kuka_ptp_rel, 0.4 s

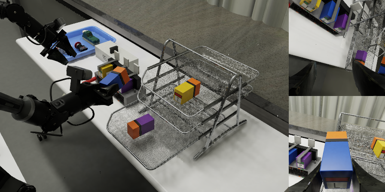R joints 29 76 -23 22 -48 -24, 350 -177 213, 98 19 -9, 21 -96 18, 36. L joints -26 85 -60 -29 29 -38, 334 67 204, 50 -50 -71, 31 -66 68, 56. Camera 4 -789 704, 49 63 -61, 79 -61 1

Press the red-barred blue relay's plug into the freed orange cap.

R: PTP_REL {A1 -10.75, A2 2.85, A3 -3.27, A4 -7.58, A5 1.55, A6 12.43}
R: GRIP(19.5)
L: PTP_REL {A1 -2.16, A2 0.30, A3 10.26, A4 -6.59, A5 -17.29, A6 12.04}
L: GRIP(50.1)
